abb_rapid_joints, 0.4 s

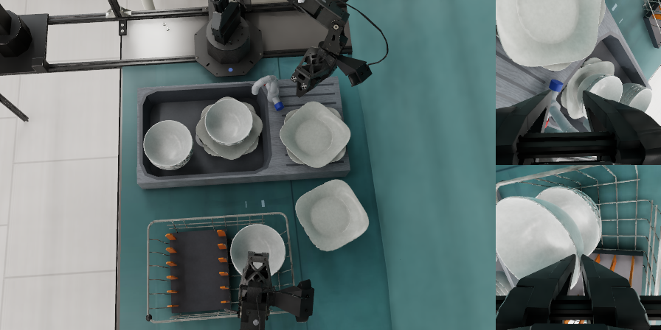R joints -8 -35 49 0 55 90, 37 -224 162, 6 36 -93, -12 -92 -36, 2. L joints 56 -10 24 -30 80 17, 187 222 197, -31 -38 -87, -62 -62 49, 34. Camera 14 -285 1275, 2 29 -96, 100 -6 0
T_ROB_R: MoveAbsJ [-7.8,-35.4,48.6,-0.4,55.2,90.0], vmax, fine, tool0;
T_ROB_R: g_MoveTo 1.8;
T_ROB_L: MoveAbsJ [55.7,-9.8,23.8,-29.8,80.1,16.5], vmax, fine, tool0;
T_ROB_L: g_MoveTo 33.5;

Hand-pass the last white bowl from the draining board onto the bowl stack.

T_ROB_R: MoveAbsJ [-7.7,-35.4,48.7,-0.5,55.1,90.1], vmax, fine, tool0;
T_ROB_R: g_MoveTo 0.0;
T_ROB_L: MoveAbsJ [76.2,-15.4,45.5,-49.9,63.3,17.1], vmax, fine, tool0;
T_ROB_L: g_MoveTo 34.3;
